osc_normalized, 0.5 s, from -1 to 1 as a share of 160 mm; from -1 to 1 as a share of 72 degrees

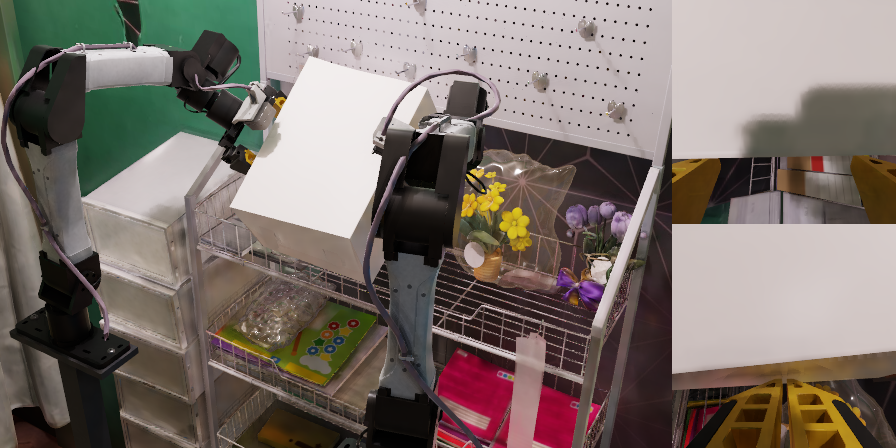R 405 -86 237, 43 72 -55, 82 -5 58, 2. L 392 161 239, 41 -71 -58, -83 -1 -56, 94. Camera -708 -653 834, 74 47 -49, 53 -85 -1

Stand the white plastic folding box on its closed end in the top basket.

[-0.058, -0.033, 0.142, -0.005, -0.348, -0.016, 0.96, -0.069, 0.014, 0.124, -0.013, -0.351, -0.018, -1.00]
